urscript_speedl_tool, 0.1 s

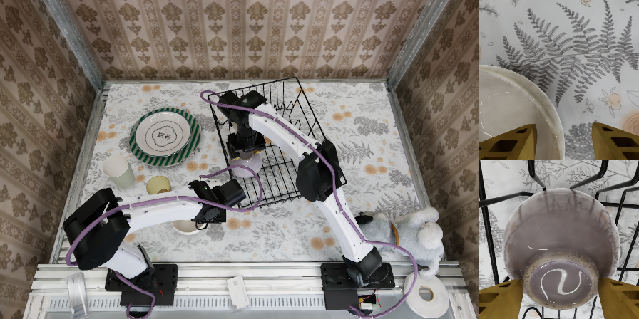R 16 894 526, -1 100 2, 94 1 33, 54. L -99 935 344, -10 95 31, 100 9 3, 35. Camera 992, 0 87 49, 100 0 0

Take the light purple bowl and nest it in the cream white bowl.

speedl(in_tool([-0.006, 0.012, -0.024, -0.06, -0.07, -0.01]), a=5) # right
rq_move(219) # right
speedl(in_tool([0.048, -0.009, -0.163, -0.48, 0.25, -0.16]), a=5) # left
rq_move(158) # left
